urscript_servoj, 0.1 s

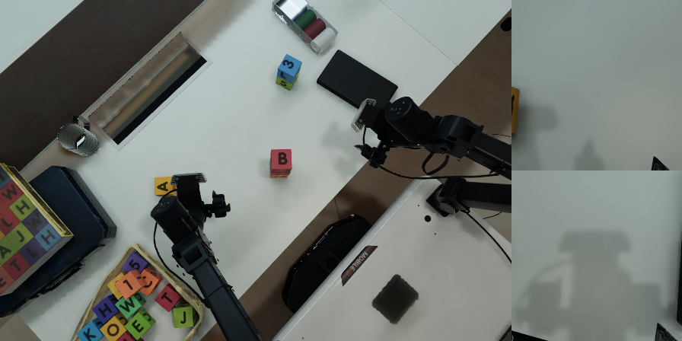R joints 13 67 58 -49 -1 -3, 288 -235 147, 47 13 -87, 27 -96 0, 75. L joints -9 111 95 -40 18 27, 484 172 123, 43 -39 -81, -66 -75 1, 75. Camera 321 131 1059, 11 -11 -99, -71 -70 0
servoj([0.2264, 1.1744, 1.0078, -0.8638, -0.0157, -0.0581]) # right
rq_move(36) # right
servoj([-0.1656, 1.9415, 1.6580, -0.7041, 0.3058, 0.4763]) # left
rq_move(36) # left

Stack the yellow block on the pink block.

rq_move(34) # right
servoj([-0.0871, 2.0017, 1.6909, -0.6709, 0.3729, 0.5421]) # left
rq_move(35) # left
